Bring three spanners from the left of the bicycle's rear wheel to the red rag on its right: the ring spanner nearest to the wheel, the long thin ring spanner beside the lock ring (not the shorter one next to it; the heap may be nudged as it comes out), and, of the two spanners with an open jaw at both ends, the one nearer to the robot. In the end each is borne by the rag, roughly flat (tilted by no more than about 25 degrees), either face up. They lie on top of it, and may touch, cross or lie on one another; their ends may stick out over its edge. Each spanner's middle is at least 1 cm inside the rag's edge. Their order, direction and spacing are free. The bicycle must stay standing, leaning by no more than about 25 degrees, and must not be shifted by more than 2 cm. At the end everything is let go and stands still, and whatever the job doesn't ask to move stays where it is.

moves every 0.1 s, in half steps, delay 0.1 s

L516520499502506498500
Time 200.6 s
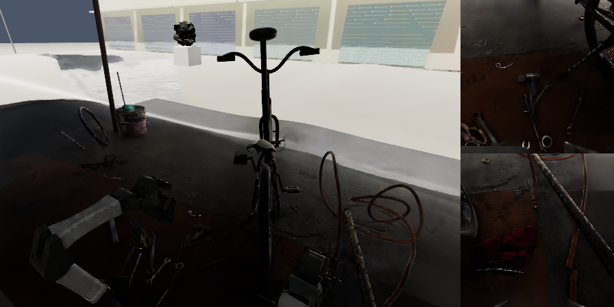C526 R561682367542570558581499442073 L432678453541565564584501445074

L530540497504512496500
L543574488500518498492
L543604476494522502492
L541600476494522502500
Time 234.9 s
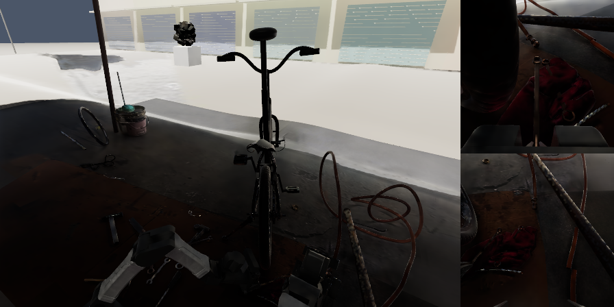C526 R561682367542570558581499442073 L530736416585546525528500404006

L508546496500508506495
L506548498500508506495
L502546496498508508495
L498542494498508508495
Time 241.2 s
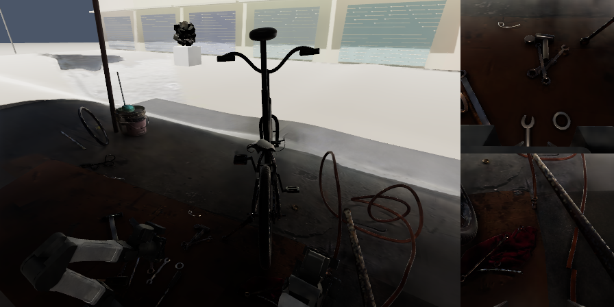C526 R561682367542570558581499442073 L423727446536563569589499455029

L481552481494498504500
L483546481494498504500
L483538485496498504500
L483534485496498504500
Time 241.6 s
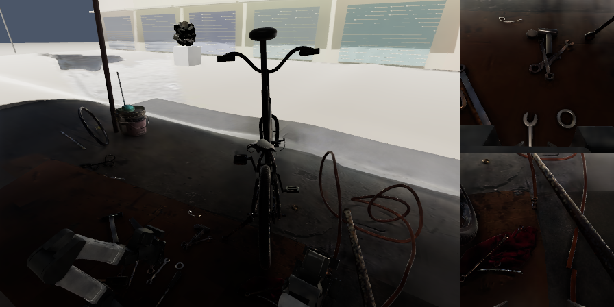C526 R561682367542570558581499442073 L421732446535563569590499455029

L483534485496498504500
L483534485496498504500
L485532483496498504500
L487526481
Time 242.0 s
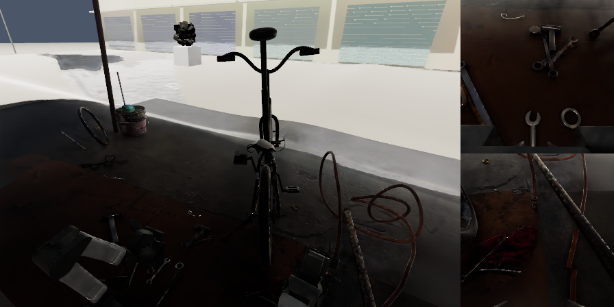C526 R561682367542570558581499442073 L421735446534564569590500456029

L487520481
L489516483
L489516483
L489516485
L489516483
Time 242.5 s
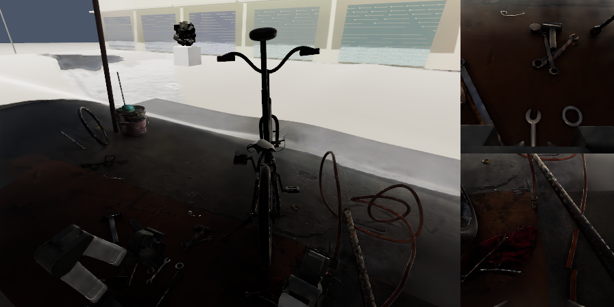C526 R561682367542570558581499442073 L420736446533564569590500456029

L491512488
L496504494
hold
hold
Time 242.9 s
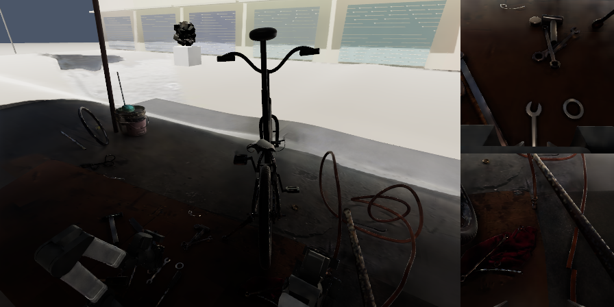C526 R561682367542570558581499442073 L419738444533566568590500456029

hold
hold
hold
hold
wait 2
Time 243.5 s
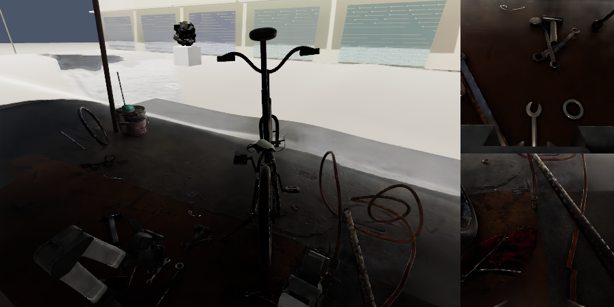C526 R561682367542570558581499442073 L419738444533565568590500456029

L500506502
L498512502
L496520500
L492530496494500502500
L492530496494500502500
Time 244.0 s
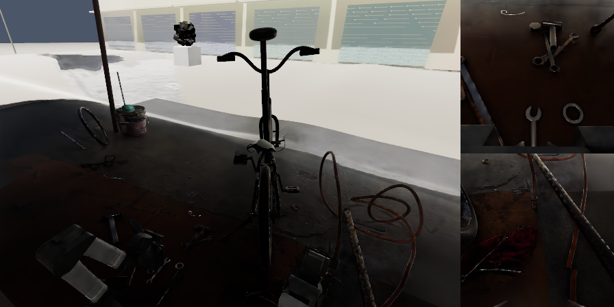C526 R561682367542570558581499442073 L420738445534563570590500457029

L492528498494500502500
L494528496494500504500
L496528494494502504500
L496528494494502502500
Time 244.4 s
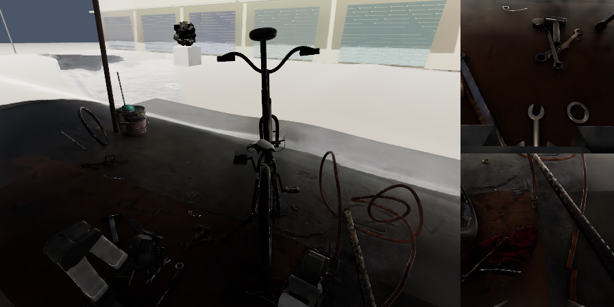C526 R561682367542570558581499442073 L419741446533563570591500458029

L496528494
L496530494
L496530492494502502500
L496530492494502504500
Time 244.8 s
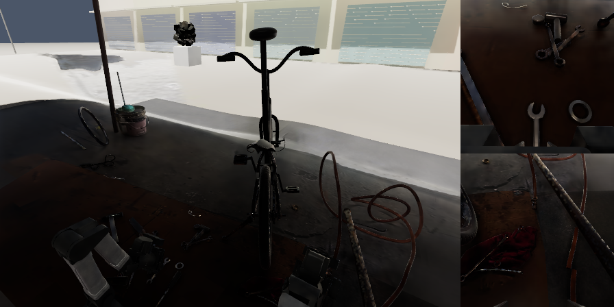C526 R561682367542570558581499442073 L419744446533563570591500458029

L496530492494502504500
L496528494
L496528494
L496530492
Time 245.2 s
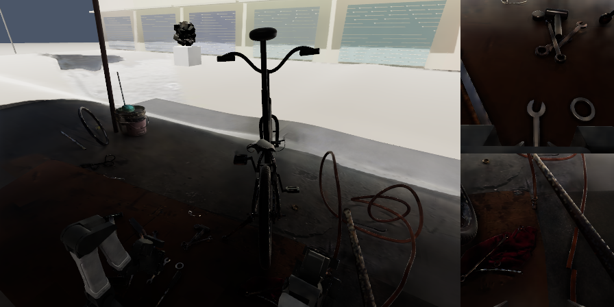C526 R561682367542570558581499442073 L419746446533563570591500458029

L494536490492502504500
L500500500500500500500
L500500500
hold
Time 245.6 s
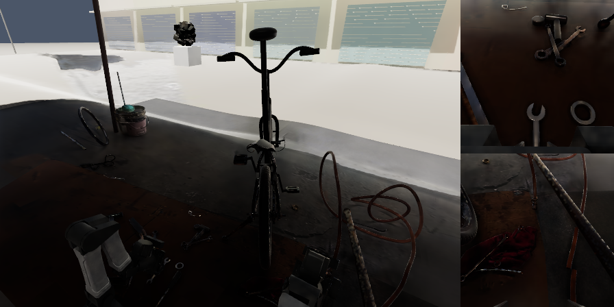C526 R561682367542570558581499442073 L419746447534561572591500458029

hold
L502500502500500500471
L502500502500500500471
L502502500500500500486
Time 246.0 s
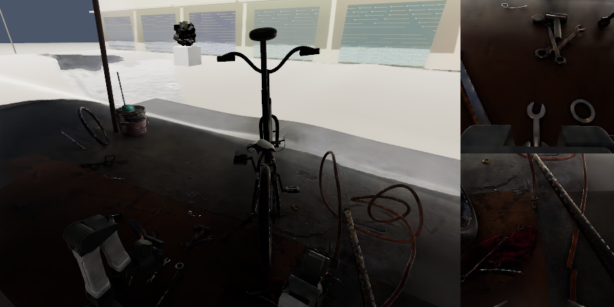C526 R561682367542570558581499442073 L419746446534561572591500458010

L502502500500500500494
L500502500500500500494
L500502502500500500494
L500454500494502502494
L502406500488504503494
L506406510
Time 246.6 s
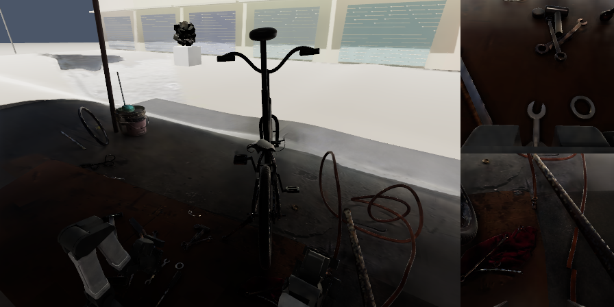C526 R561682367542570558581499442073 L417745443531568566591500458007

L522420539516502491494
L519458531512502493494
L506484510
L506486510
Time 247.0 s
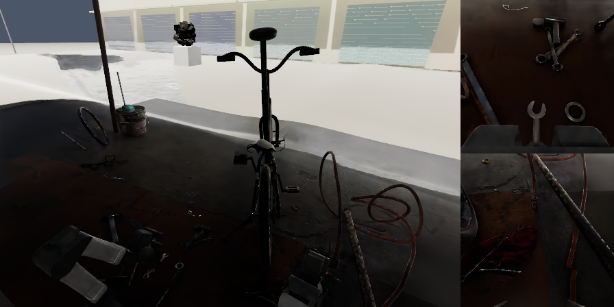C526 R561682367542570558581499442073 L418736445532567567591500457007

L508486510
L508484510
L506486510
L504488508
